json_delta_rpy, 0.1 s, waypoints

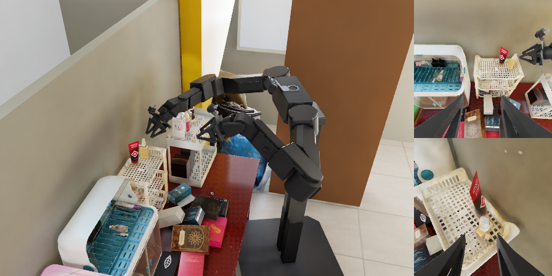R 653 -29 449, 68 46 -57, 56 -83 0, 38. L 437 272 635, 85 -32 -42, -35 -94 0, 46. Camera 552 1504 1459, -9 -82 -56, -99 11 0

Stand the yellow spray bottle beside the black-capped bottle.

{"right": {"position": {"x": 8.7, "y": 2.5, "z": -10.1}, "rotation": {"roll": -0.2, "pitch": 0.4, "yaw": -0.4}, "grip": 0.39}, "left": {"position": {"x": 0.3, "y": -0.1, "z": 0.2}, "rotation": {"roll": -0.1, "pitch": 0.1, "yaw": -0.2}, "grip": 0.47}}
